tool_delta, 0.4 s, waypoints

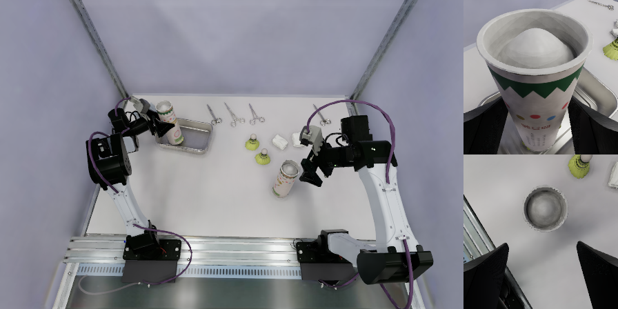R 235 712 381, -62 71 33, 49 2 87, 80. L -275 832 673, 80 6 60, 60 -13 -79, 64. Camera 963, -1 86 52, 100 1 0

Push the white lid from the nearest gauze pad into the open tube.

R500500500500500500501 L512498504498506515486
